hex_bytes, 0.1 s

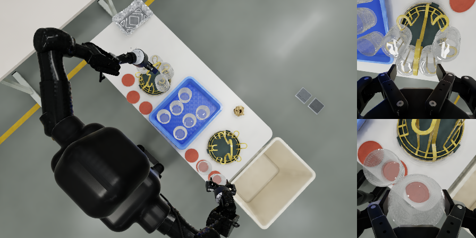R 213 1244 -154, 3 91 41, 99 3 -13, 79. L -143 1147 427, 25 96 9, -73 13 67, 77. Camera 1388, 0 99 13, 100 0 0

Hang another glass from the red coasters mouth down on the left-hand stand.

82A7E87D18157E782F5087F07FE80580D78F8011C0
